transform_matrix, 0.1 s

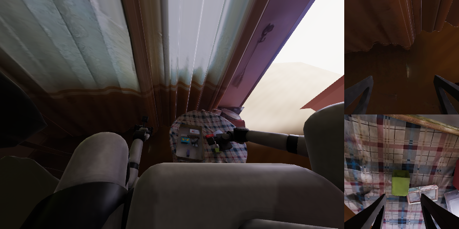R 379 -273 76, 0 0 -100, 100 9 0, 50. L 529 283 78, 71 14 -69, -3 -97 -22, 89. Base. Camera 65 61 722, 70 0 -72, 0 -100 0
right matrix: -0.089 0.996 -0.004 0.379 0.996 0.089 0.000 -0.273 0.000 -0.004 -1.000 0.076; gripper: 0.050
left matrix: 0.702 -0.026 0.711 0.529 -0.177 -0.974 0.139 0.283 0.690 -0.223 -0.689 0.078; gripper: 0.089
base: 0.000 0.000 0.000

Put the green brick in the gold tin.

right matrix: -0.054 0.999 0.000 0.378 0.999 0.054 -0.002 -0.280 -0.002 0.000 -1.000 0.076; gripper: 0.049
left matrix: 0.702 -0.026 0.712 0.529 -0.176 -0.975 0.138 0.283 0.690 -0.222 -0.689 0.078; gripper: 0.090
base: 0.000 0.000 0.001
